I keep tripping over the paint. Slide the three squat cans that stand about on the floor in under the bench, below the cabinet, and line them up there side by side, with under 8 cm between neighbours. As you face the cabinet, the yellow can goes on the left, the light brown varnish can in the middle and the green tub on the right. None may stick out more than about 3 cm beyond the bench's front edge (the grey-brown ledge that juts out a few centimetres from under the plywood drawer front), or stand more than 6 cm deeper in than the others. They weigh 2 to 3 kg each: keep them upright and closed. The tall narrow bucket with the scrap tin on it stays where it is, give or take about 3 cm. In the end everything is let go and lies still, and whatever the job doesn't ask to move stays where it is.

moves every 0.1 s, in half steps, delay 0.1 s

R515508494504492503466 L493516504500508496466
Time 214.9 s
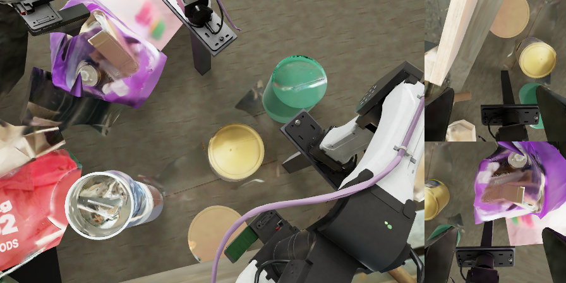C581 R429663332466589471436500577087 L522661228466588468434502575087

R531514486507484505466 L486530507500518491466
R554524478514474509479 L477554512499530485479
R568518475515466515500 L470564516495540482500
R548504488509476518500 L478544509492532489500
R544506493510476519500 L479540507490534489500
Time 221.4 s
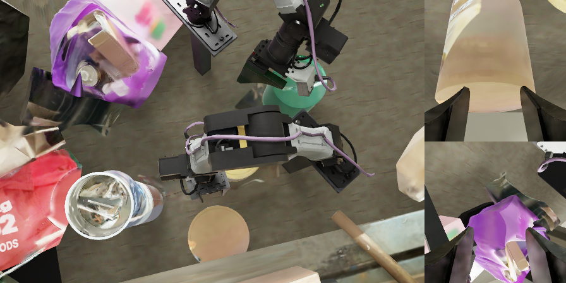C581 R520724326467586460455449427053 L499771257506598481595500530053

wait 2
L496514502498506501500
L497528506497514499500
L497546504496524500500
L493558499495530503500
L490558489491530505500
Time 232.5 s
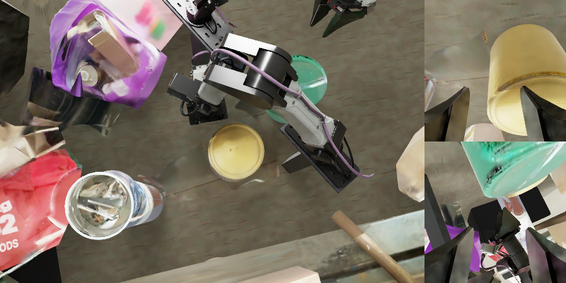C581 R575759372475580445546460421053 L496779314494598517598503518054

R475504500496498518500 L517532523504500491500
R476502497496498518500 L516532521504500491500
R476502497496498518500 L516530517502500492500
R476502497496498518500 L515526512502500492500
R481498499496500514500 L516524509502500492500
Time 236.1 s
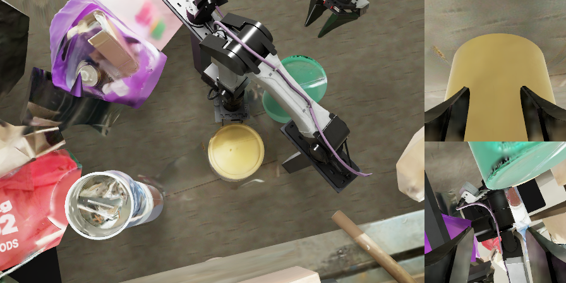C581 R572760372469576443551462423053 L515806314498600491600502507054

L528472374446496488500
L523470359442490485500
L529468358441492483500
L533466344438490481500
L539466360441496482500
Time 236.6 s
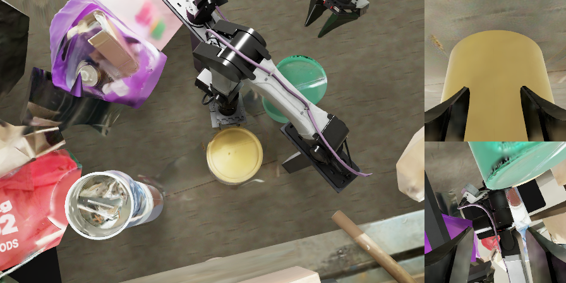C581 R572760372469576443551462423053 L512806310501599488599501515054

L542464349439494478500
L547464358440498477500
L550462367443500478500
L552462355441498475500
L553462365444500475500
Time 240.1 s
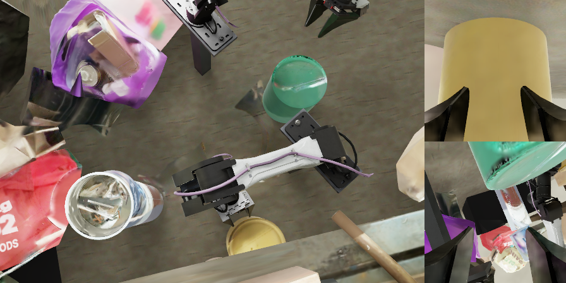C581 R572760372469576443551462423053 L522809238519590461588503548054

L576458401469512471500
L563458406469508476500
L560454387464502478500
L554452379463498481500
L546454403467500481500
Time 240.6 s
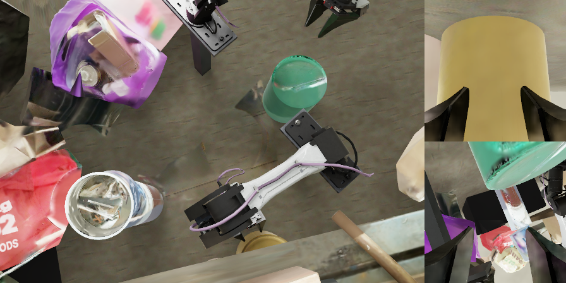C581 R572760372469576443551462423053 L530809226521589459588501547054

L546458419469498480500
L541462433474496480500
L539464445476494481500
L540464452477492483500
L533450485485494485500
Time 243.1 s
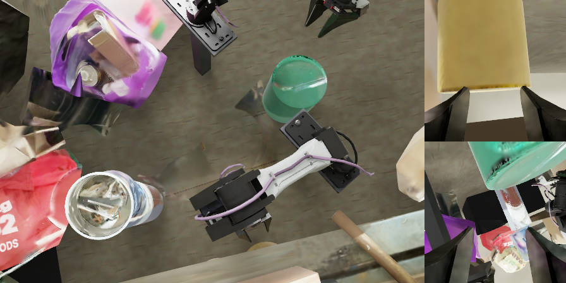C581 R572760372469576443551462423053 L532789229528586457587496548054

hold
R504506500501498502500 L494480506499496507500
R506514499502496504500 L490460512499492512500
R509520500503494505500 L485436519500488518500
R505526497502492508500 L484426525501484524500
R497528495501492511500 L487448527505488518500
R492536493500492513500 L490452537508486519500
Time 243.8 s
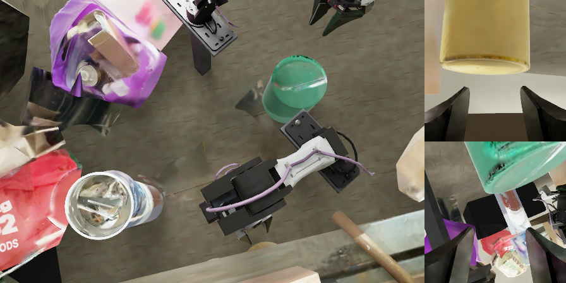C581 R575759373472578444550462422053 L531776229522586454584507554054

R491540491501492515500 L495452541510484519500
R491540491500492513500 L493460538510488519500
R492540493501492515500 L490450537509486522500
R494542492501490515500 L489448540510484524500
R494540492500492513500 L496462539512488519500
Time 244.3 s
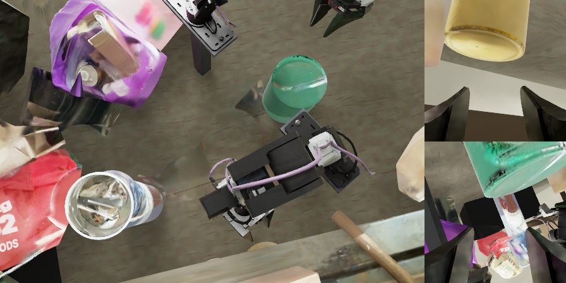C581 R576761373472578444553463423053 L529764233516588455577517561054

R491542491501492515500 L495456537511488521500
R493542490501492515500 L498454539511486521500
R494544492501490515500 L499438541510484527500
R491544491501490515500 L495430537508484532500
R488542490499492516500 L501430536510482531500
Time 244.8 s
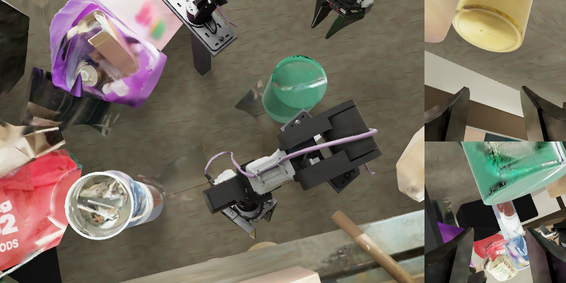C581 R578765374472578444556465425053 L528749236504589455566531568054

R490540489500492513500 L508432536510482528500
R490538489500492513500 L510434536510482528500
R487536489500492513500 L511432533510482528500
R487534489500494513500 L506460528510488519500
R487534489499494512500 L504460525511490521500
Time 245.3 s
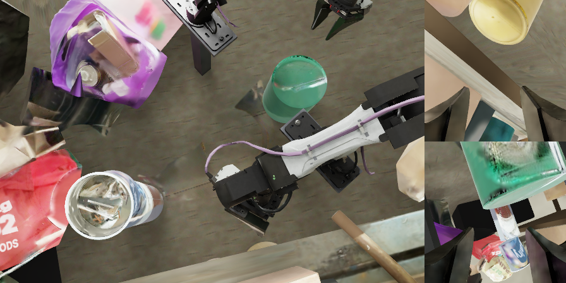C581 R579767373472578444559467426053 L530732239491587452549546574054

R486532491499494512500 L500458521509490522500
R486532491499496512500 L493446517508490528500
R485532490499496512500 L484456513506494524500
R485532490498496513500 L481462510507494521500
R483530489498496513500 L480466509506496520500
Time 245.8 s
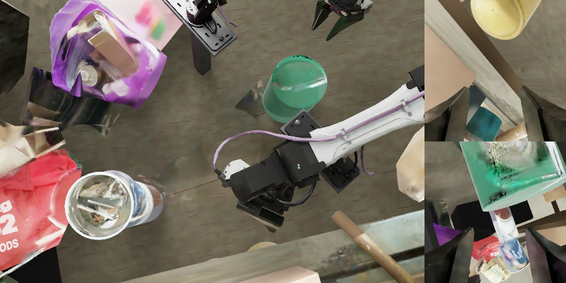C581 R579767374473578444559468426053 L534724242486587452539549578054

R483530489498496513500 L476462506505496522500
R480526488498496513500 L472462503503498523500
R480526488498496513500 L472464503502498521500
R484522491498496510500 L472468503504498520500
R489514492499498507500 L471466502504498520500
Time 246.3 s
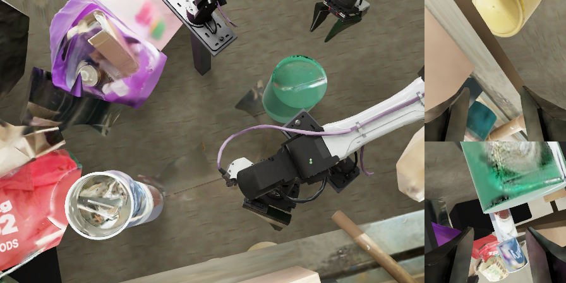C581 R578770373471577443561469427053 L536720243484586451534551579054

R495506496 L469466501502500521500
L469468501502500521500
L466474500503502519500
L466478500504502516500
L463482499504504516500
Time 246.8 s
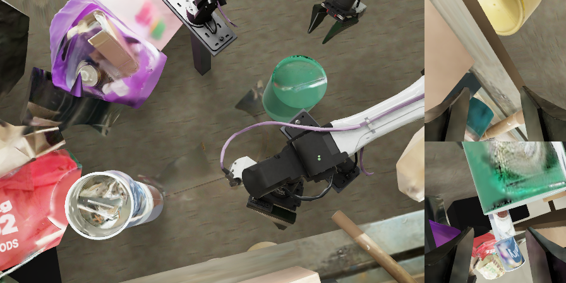C581 R577771373470576443562471428053 L537717244483585451530552580054

L463482499503504514500
L462482497501504515500
L462482497501504515500
L467486497503504514500
L474490498501502511500
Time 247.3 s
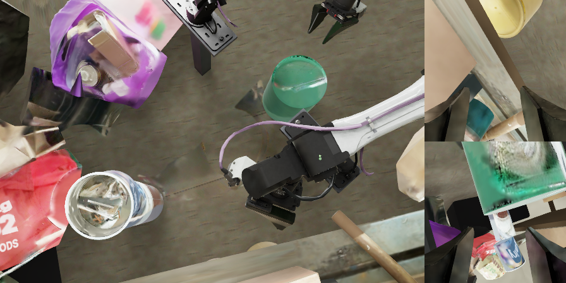C581 R577771373470576443562470428053 L535716244480585451529552580054

L480494497500502509500
L486496496498500505500
L491498496
L494498497
hold
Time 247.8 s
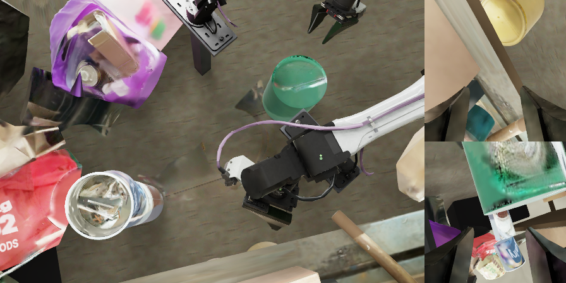C581 R577771373470576443562471428053 L533715244476584452527553580054

hold
hold
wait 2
R508520498502494504500
R514540497505488509500
R522566491507480512500
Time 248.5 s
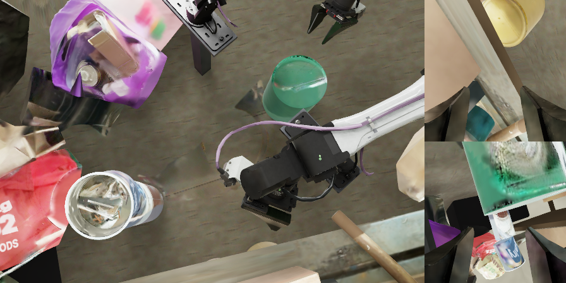C581 R577773373469576443563471428053 L532715243475584452527554580054

R531578486508476516500
R529558487508478511500
R530554480508478511500
R525550471507478514500
R528556467507478512500
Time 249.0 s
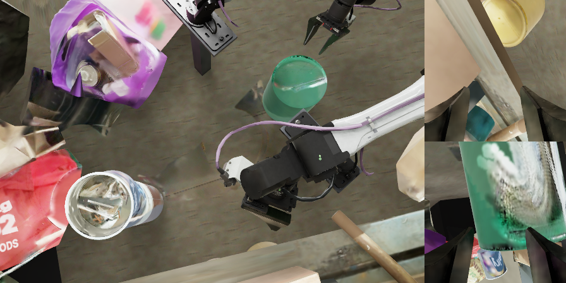C581 R578787370468575443573482434053 L532715243475584452527554580054

R518558461505480513500
R510546463503482514500
R513538468503482510500
R519520472504484503500
R524508473502486495500
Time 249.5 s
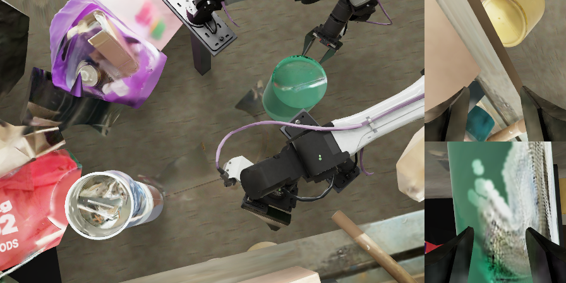C581 R578800364465574443580492441053 L532715243475584452527554580054

R518500475501490493500
R517488477501494493500
R523472479499498494500
R511460474496502500500
R498456462490502507500
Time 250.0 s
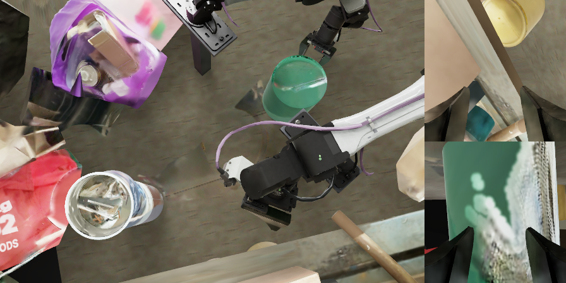C581 R575804360467574442583493444053 L532715243475584452527554580054

R484452452488502515500
R474450442485502519500
R464446431482502525500
R460448424483504523500
R458452416484504522500
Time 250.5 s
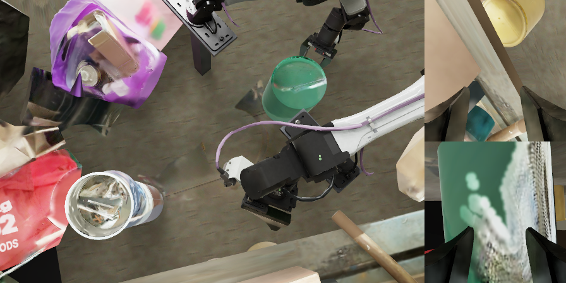C581 R575804358467575442583493444053 L532715243475584452527554580054

R450452406484506522500
R447456399486506521500
R442458395488506520500
R440458396488504520500
R442460399491504516500
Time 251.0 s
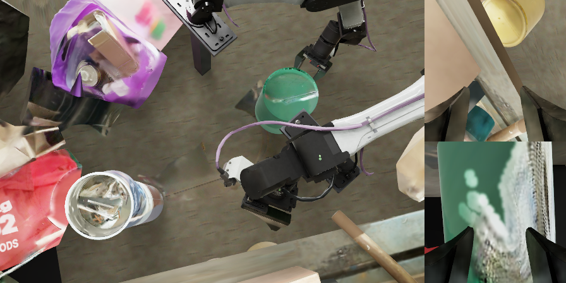C581 R569803347463574444580494440054 L532715243475584452527554580054

R445460405491502514500
R449462407492502511500
R451462411492500511500
R449464412493500508500
R447466413495500507500
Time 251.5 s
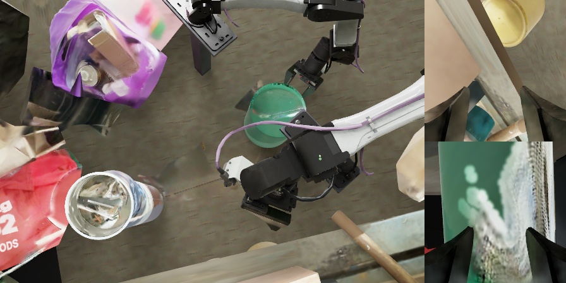C581 R561803335460574446577496437054 L532715243475584452527554580054

R444466412495500507500
R444468412495500507500
R443468415496498505500
R444468416495498503500
R444466416496498502500
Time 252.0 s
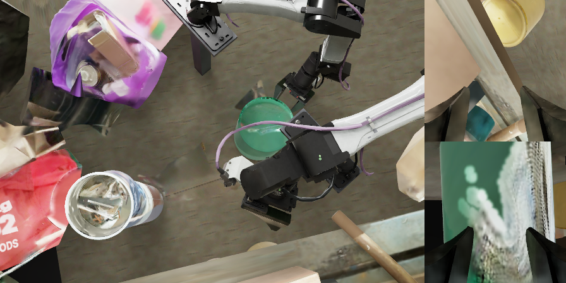C581 R552802324462577450576496435054 L532715243475584452527554580054

R446468415496498500500
R446466415495498498500
R446466415494496497500
R448466414491496496500
R451464413491496496500
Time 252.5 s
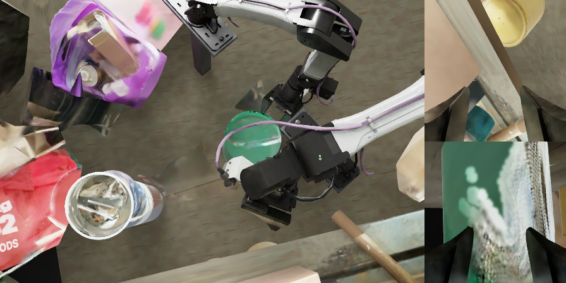C581 R542802314466582454576495435054 L532715243475584452527554580054

R454462409488496495500
R455460406486496494500
R456456404483498493500
R457454401481498494500
R458452395478500493500
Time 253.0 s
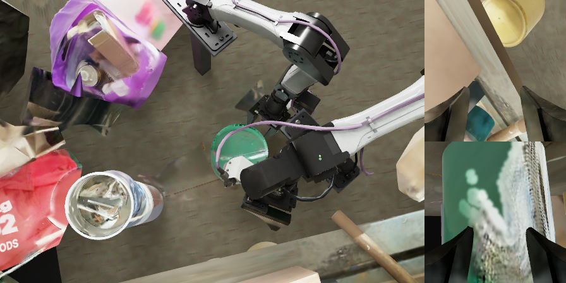C581 R532802304472586456577493437054 L532715243475584452527554580054

R460448390477502494500
R462444385473504496500
R463442379470504495500
R463438375469506496500
R462436373467506497500
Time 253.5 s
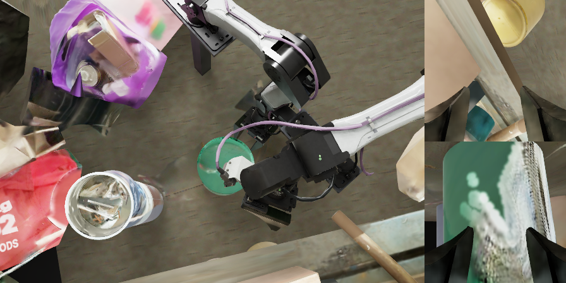C581 R522802295475588459577492437054 L532715243475584452527554580054

R459432368465508498500
R456430365463510499500
R458428369462512500500
R459426372460514501500
R470428387460516501500
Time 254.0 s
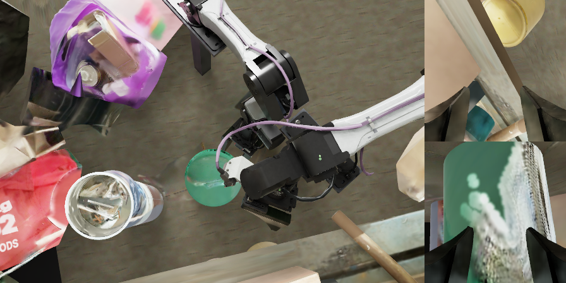C581 R513802286476588460578493437054 L532715243475584452527554580054

R476428399460518501500
R501438425467514497500
R519448447476510493500
R531454465482506491500
R540460481487504489500
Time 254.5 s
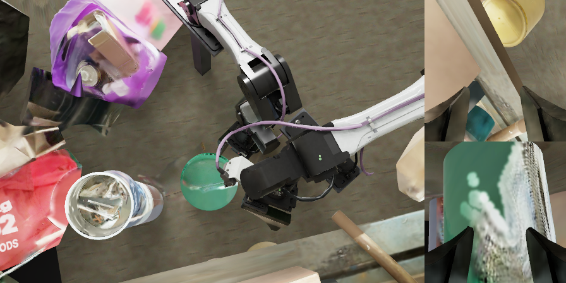C581 R511802284476588460577492437054 L532715243475584452527554580054

R543462482489502488500
R547460486489502488500
R549460490489502488500
R549458490487502489500
R548458488487502489500
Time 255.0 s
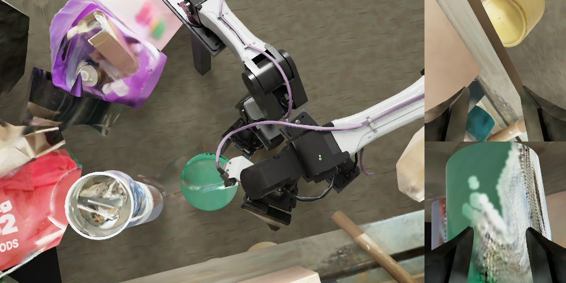C581 R514801286476588460577492436054 L532715243475584452527554580054

R545458483487504489500
R541458478486504491500
R539458479486504491500
R539458479486504491500
R537460480486504491500
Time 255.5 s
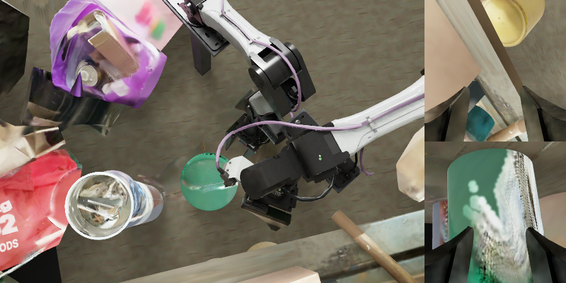C581 R518800290478589460577491437054 L532715243476584452527554580054

R533460476486504491500
R531462472486504491500
R527462470486504491500
R528462467486504491500
R528462467486504491500
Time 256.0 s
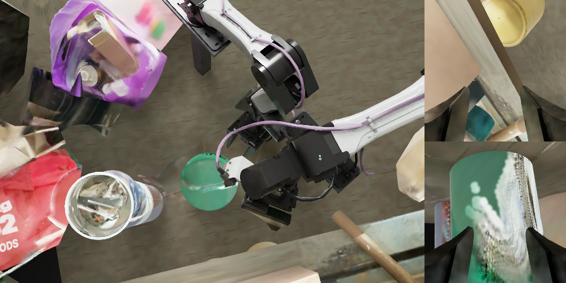C581 R518800291477589460577491437054 L532715243476584452527554580054

R528464467486504491500
R527468470487502493500
R517480482493500495500
R509492491
R503500496
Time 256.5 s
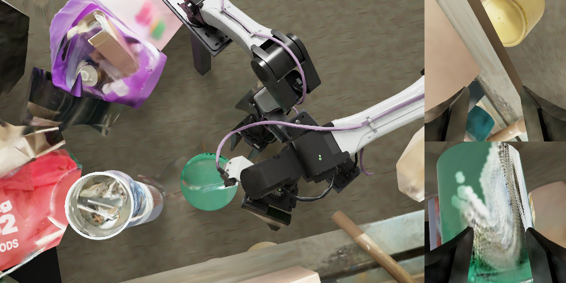C581 R521795288479587456576486436054 L532715243476584452527554580054

hold
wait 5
R518496517497500499533 L493512508500494504500
R533492537497498499533 L484522517502490508500
R549484558496498500521 L476536528504482512500
R553476569496498500500 L474548532504478516500
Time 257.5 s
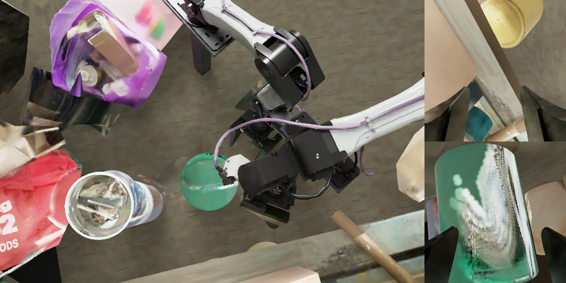C581 R525795290481587454577484438086 L531715245475584452525553581054

R534476556 L480546526503476514500
R526470554498506501500 L483548527502474517500
R525464555497506499500 L476548528501470520500
R514466547498506501500 L479544525501474520500
R521462552498502501500 L481548528501472520500
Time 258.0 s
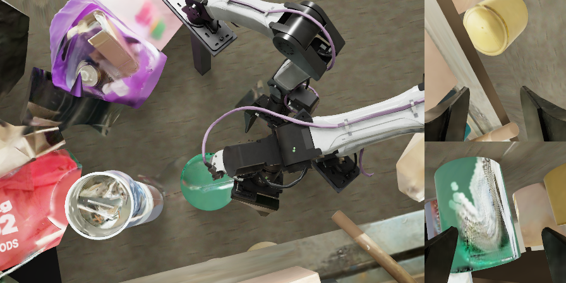C581 R537789301486586451578480441087 L526723251477585452514552584054

R522460554 L481552533501470522500
R506468542500504504500 L485544526500476518500
R510464545499502503500 L485548528501474520500
R506462546 L483548532501470524500
R509456552498502505500 L482560543501468524500
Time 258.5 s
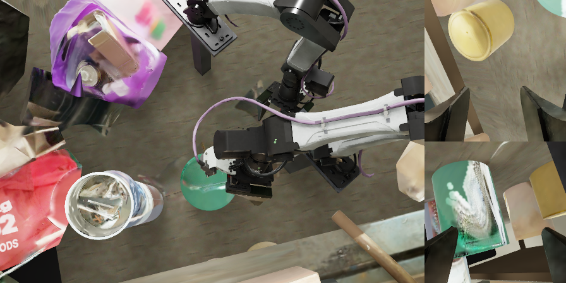C581 R545782308490586449578475443087 L523730257476583450499551586054

R516454552497500504500 L486564546502466526500
R513456550498502501500 L485562544503464528500
R503460544499504503500 L485562544502462530500
R498464539498504505500 L487562543502462530500
R496468536498502505500 L488562542502462530500
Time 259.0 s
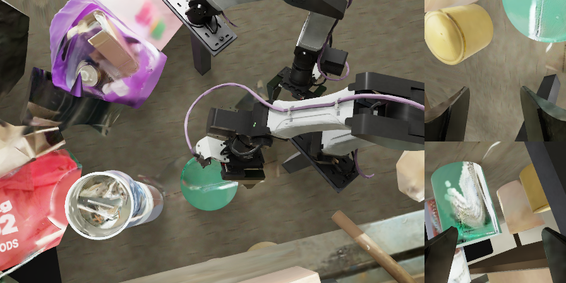C581 R553773317495585447578471445087 L519741267476582448481549585054

R494470532498502505500 L490562541502462533500
R496472527 L490562541502462533500
R494474523498502505500 L488562541503462535500
R495476521498502505500 L485560540503462535500
R495480516 L479556538504464537500
